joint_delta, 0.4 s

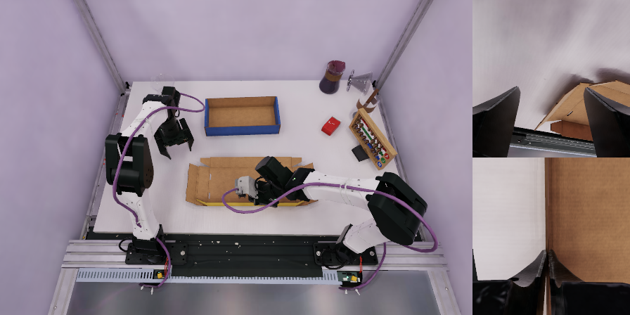R joints 54 84 44 -19 -16 -33, 163 -32 44, 4 58 -82, 100 0 5, 3. L joints -6 111 89 -64 -2 -31, 351 259 76, 10 3 -99, 41 -91 1, 73. Camera -179 25 966, 49 2 -87, 1 -100 -2

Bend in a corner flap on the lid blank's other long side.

R499503499493499497497 L505472462504528486499
